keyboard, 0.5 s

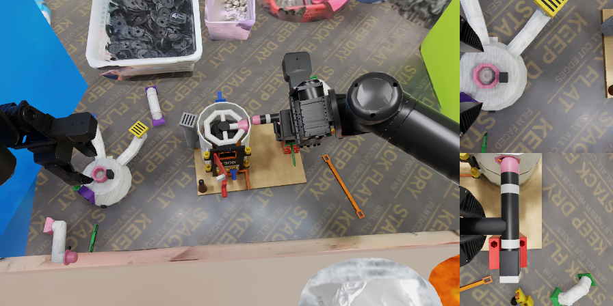R 140 709 378, -1 95 31, 99 -3 12, 21. L -332 764 317, 26 97 0, 3 -1 -100, 61. Camera 873, 0 91 42, 100 0 0

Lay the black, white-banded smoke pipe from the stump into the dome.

R> f1 w1 k1 x21
